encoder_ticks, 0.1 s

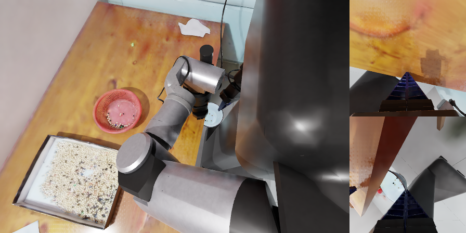R joints 46 -38 33 -117 -14 21 -19, 24 -147 -53, 37 32 -87, -67 -56 -49, 3. L joints -63 7 -86 -96 55 80 -35, 119 -95 14, -8 -5 -100, 33 -94 2, 2. Camera 159 193 689, 7 -33 -94, -98 -20 0
2570,1614,2429,714,1894,2288,1837,3,1333,2128,1064,952,2676,2958,1647,2

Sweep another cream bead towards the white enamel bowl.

2570,1614,2429,714,1894,2288,1837,0,1345,2126,1060,941,2669,2949,1637,2
